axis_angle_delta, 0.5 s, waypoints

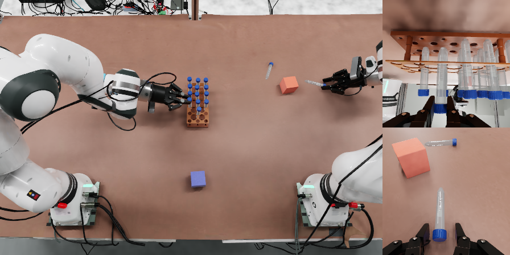R 523 -653 18, 24 67 -70, 94 -34 0, 42. L 384 42 119, 0 -92 -39, 100 0 -1, 21. Camera -91 18 1045, 35 1 -94, 0 -100 -1

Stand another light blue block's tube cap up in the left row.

right position: -0.3 0.1 0.0; rotation: -0.33 0.59 0.74 0.9; gripper: 4.2
left position: 0.0 0.0 -1.6; gripper: 0.0
